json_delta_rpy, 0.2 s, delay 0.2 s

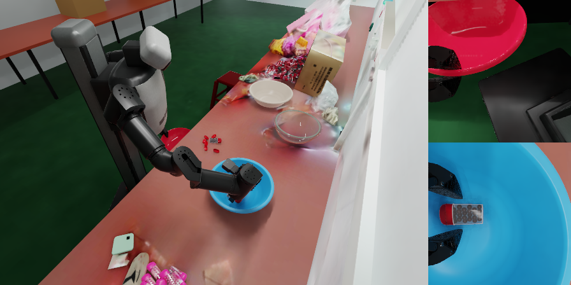R 462 -261 33, -18 19 -96, 60 80 4, 54. L -21 277 -75, 46 -23 -86, -76 38 -52, 7. Camera 386 -888 1030, -4 71 -70, 100 5 0

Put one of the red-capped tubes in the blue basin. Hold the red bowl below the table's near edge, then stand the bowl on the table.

{"right": {"position": {"x": -0.5, "y": 1.5, "z": 8.9}, "rotation": {"roll": 0.0, "pitch": -0.5, "yaw": 0.5}, "grip": 0.61}, "left": {"grip": 0.00}}
